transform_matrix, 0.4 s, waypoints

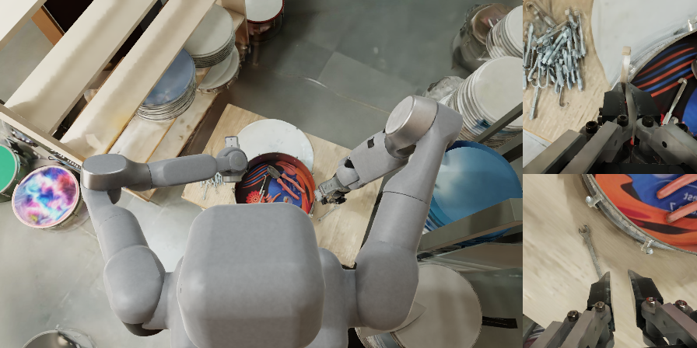R 343 -247 110, -2 9 -100, 91 42 2, 18. L 464 90 129, 29 2 -96, 5 -100 -1, 6. Camera -1 -15 1415, 33 1 -95, -2 -100 -2
right matrix: -0.420 0.907 -0.018 0.343 0.903 0.420 0.092 -0.247 0.091 0.022 -0.996 0.110; gripper: 0.018
left matrix: 0.957 0.052 0.285 0.464 0.048 -0.999 0.024 0.090 0.286 -0.009 -0.958 0.129; gripper: 0.006

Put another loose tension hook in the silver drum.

right matrix: -0.533 0.845 -0.047 0.327 0.841 0.535 0.080 -0.264 0.093 0.003 -0.996 0.084
left matrix: 0.958 0.051 0.281 0.442 0.048 -0.999 0.018 0.065 0.282 -0.004 -0.960 0.131; gripper: 0.000
